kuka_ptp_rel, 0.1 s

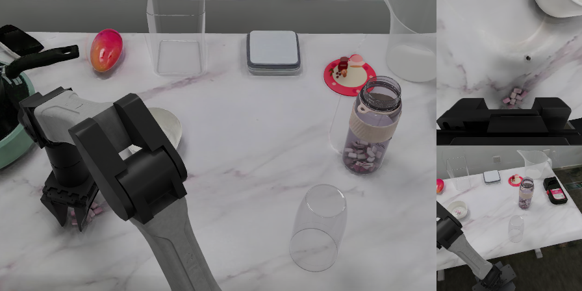R joints 23 120 87 -58 0 59, 321 177 14, -2 0 -100, -58 -81 1, 33. Camera -285 103 941, 59 -19 -79, -31 -95 0

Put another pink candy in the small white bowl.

PTP_REL {A1 0.21, A2 -0.01, A3 -0.03, A4 0.06, A5 0.07, A6 -0.05}
GRIP(34.1)
